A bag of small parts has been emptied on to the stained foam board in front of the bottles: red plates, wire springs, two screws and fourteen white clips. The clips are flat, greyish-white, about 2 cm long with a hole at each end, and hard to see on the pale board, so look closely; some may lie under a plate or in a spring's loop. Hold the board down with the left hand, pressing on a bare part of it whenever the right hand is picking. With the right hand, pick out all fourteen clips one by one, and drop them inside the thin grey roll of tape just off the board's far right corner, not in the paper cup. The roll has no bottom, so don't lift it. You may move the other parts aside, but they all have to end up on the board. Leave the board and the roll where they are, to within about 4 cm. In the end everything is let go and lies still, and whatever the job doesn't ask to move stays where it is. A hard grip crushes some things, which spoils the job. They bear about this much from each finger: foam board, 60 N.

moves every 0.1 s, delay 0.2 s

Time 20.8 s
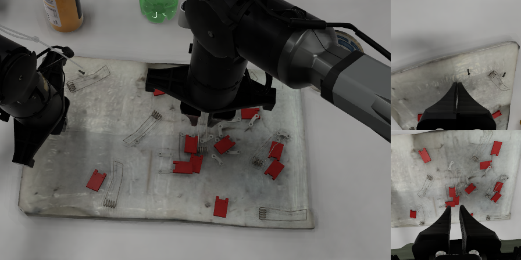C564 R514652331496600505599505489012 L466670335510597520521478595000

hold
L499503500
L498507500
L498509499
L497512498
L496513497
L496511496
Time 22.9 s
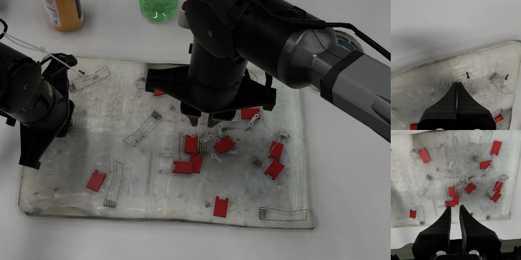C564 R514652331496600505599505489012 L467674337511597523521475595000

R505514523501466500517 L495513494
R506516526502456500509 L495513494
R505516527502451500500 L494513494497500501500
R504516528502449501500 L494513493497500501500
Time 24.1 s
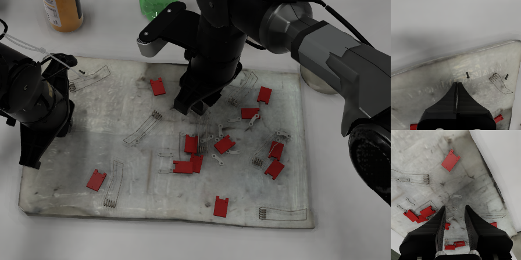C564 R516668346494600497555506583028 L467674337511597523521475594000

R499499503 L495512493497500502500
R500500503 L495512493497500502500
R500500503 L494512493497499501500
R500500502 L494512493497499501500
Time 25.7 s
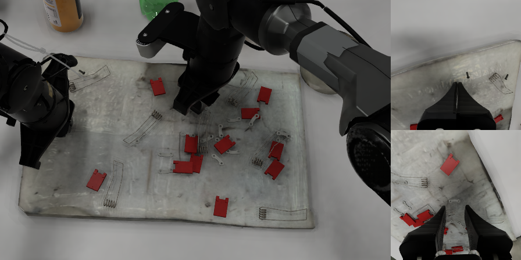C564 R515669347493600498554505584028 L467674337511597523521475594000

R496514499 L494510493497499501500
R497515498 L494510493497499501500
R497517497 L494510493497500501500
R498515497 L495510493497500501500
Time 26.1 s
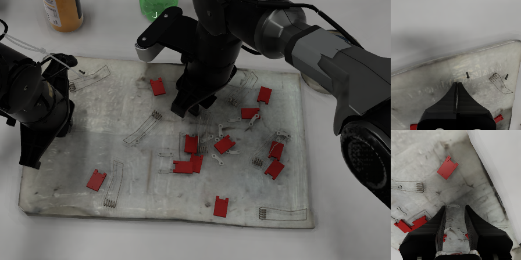C564 R515672348492600499554505584028 L467674337511597523521475594000

R498514497 L495509493497499501500
R498512497 L495509493497500502500
R498511497 L494510493497500502500
R498511497499499499471 L494510493497499501500
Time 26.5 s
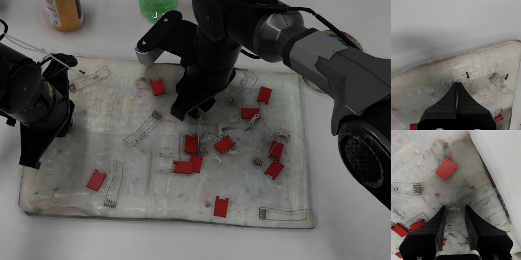C564 R515674348492600499554505584029 L467674337511597523521475594000

R498511497499499499471 L494510493497499501500
R500512499499499498481 L494510493497500502500
R500512499499499498481 L494510493497500502500
R500511499499499498481 L494510493497499501500
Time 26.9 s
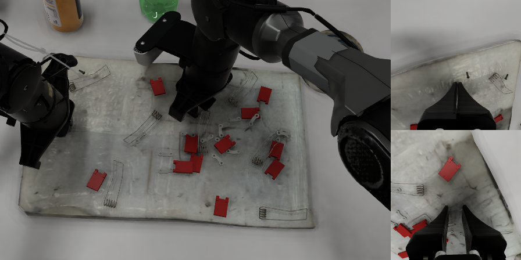C564 R514674347491600499554506584020 L467674337511597523521475594000

R500511499 L494510493497499501500
R500511499 L494511493497499501500
R500511499 L494511493497500501500
R500511499 L495511493497500501500
R500511499 L495511493497500501500
R500511499 L495512493497500502500
R500511499 L495512493497500502500
R500511499 L495512493497499501500
R500504499 L494512493497499501500
R500497499 L494513493497499501500
R503480500 L494513493497499501500
R506463502500500498490 L494512493497500501500
R529458509502501497490 L495512493497500501500
R550460518503503497490 L495512493497499501500
R569471525504504497490 L495512493497500502500
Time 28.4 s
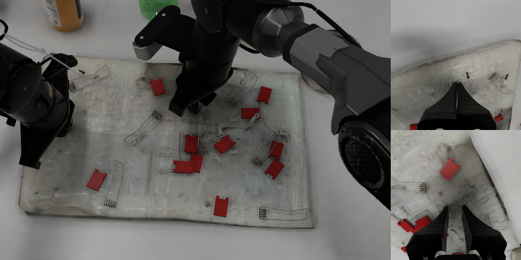C564 R514670348492600498554506584020 L467674337511597523522475594000

R577482525504504495490 L495512493497499502500
R579488523504504495490 L494511493497499501500
R577490523505504495490 L494511493497499501500
R575492525505503496490 L494511493497500501500
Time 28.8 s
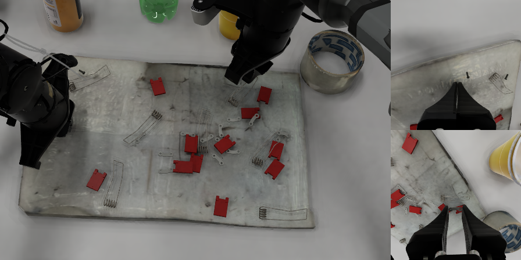C564 R535661356495600503558501581020 L467674337511597523521475594000

R573495526505502496490 L495511493497500501500
R555510519503501497490 L495511493497500501500
R538523514 L495511493497500501500
R518528508 L495511493497500502500
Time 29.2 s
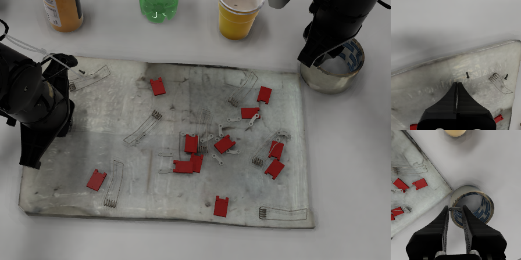C564 R559661363498600507562496578020 L467674337511597523521475594000

R507526503 L495511493497500501500
R502514501 L495511493497499501500
R502505501 L494511493497500501500
L494511493497500501500
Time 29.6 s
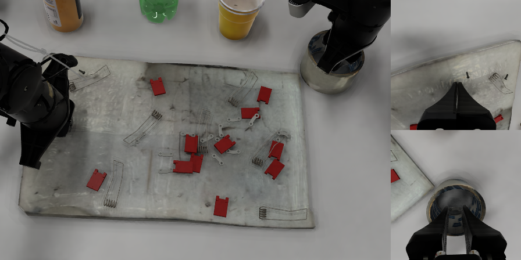C564 R565669366499600508562495578020 L467674337511597523521475594000

L495510493497500501500
R502499500 L495510493497500501500
R502499500 L495510493497500501500
L495510493497500501500
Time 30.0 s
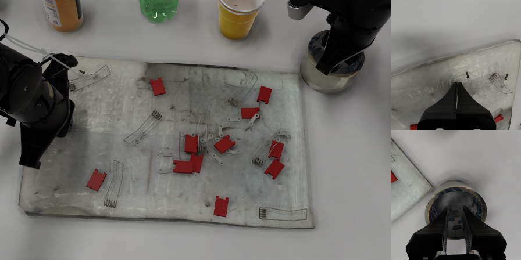C564 R565670366499600508562494579020 L467674337511597523522475594000

L495510493497500501500
L495510493497500501500
L495510493497499501500
L495510493497499501500
L495510493497499501500
R500499500500500500514 L495510493497499501500
R500499500500500500507 L495510493497500501500
L494510493497499501500
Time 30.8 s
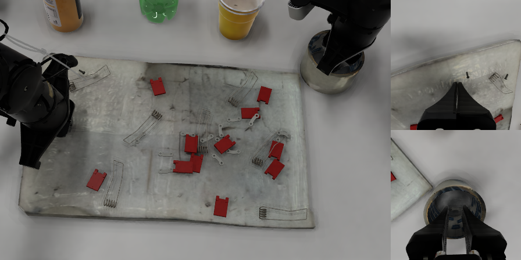C564 R566670366499600508561494579021 L467674337511597523522475594000

L494510493497499501500
L495510493497499501500
L495510493497499501500
L494510493497499501500
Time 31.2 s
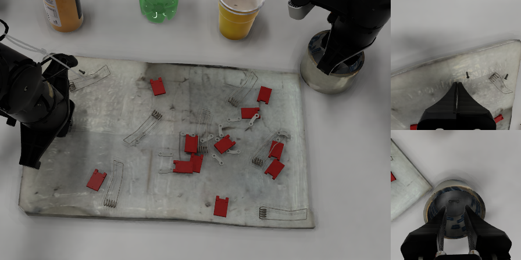C564 R566669367499600509561494579027 L467674337511597523522475594000

R500491500 L494510493497499501500
R500483500 L495510493497499501500
R487472492499491500500 L495510493497499501500
R473463484499483500500 L495510493497499501500
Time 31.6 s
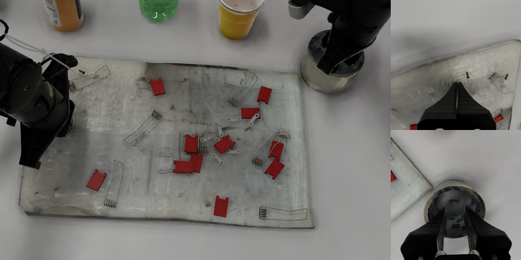C564 R566669366500600508561494579027 L467674337511597523522475594000

R453472472497468501487 L494510493497499501500
R435486463495457501487 L494510493497499501500
R428503457493452501494 L494510493497499501500
R428514453492451500500 L495509493497499501500
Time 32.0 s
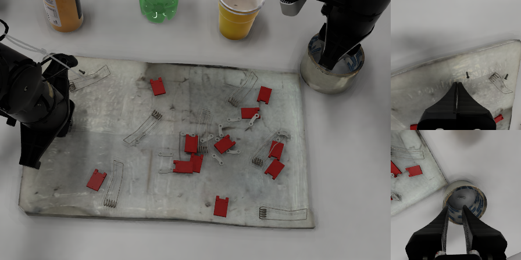C564 R559659362499600506543495590017 L467674337511597523522475594000

R438519459494462500500 L495509493497499501500
R448522465496472501500 L495510493497499501500
R463522476498485501500 L494510493497499501500
R476521485499493501500 L494509493497499501500
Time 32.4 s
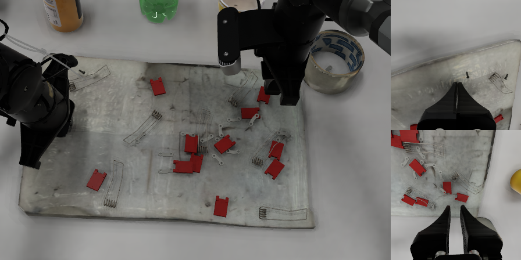C564 R537663349499600498494502600014 L467674337511597523522475594000

R486514492 L494509493497499501500
R492509495 L495510493497499501500
R494505496 L495509493497499501500
R495504496 L494509493497499501500
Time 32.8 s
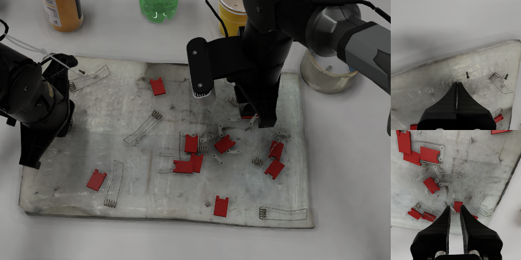C564 R531667344499600496484504599014 L467674337511597523522475594000

R495504496 L494510493497499501500
R495504496 L494510493497499501500
R497503497 L495510493497499501500
R497502498 L495510493497499501500
R498501499 L495510493497499501500
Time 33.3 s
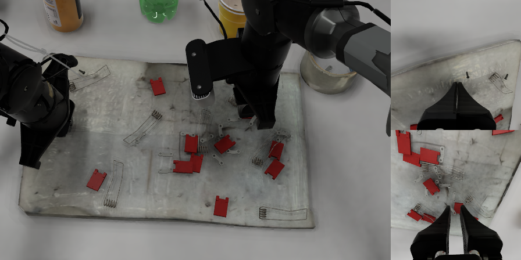C564 R530668344498600496484504599014 L467674337511597523522475594000

L494510493497499501500
L494510493497499501500
L494510493497499501500
L494510493497499501500
